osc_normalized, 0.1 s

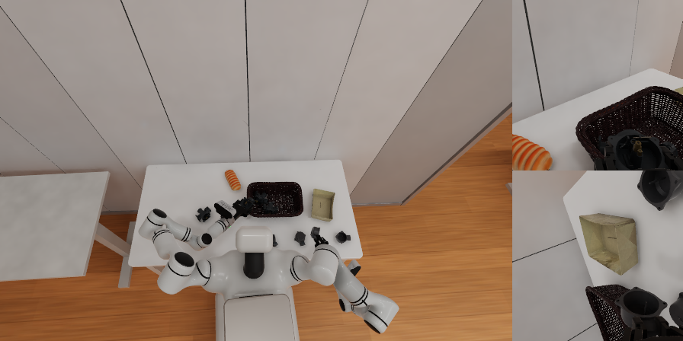R 199 -323 119, 91 18 -37, -40 29 -87, 20. L 375 16 169, 68 -56 -47, -63 -77 0, 54. Camera -190 -2 1444, 51 -3 -86, -5 -100 0

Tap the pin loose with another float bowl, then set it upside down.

[-0.033, -0.058, -0.032, 0.075, 0.018, -0.050, 1.00, 0.000, 0.000, 0.000, 0.000, 0.000, 0.000, 0.58]
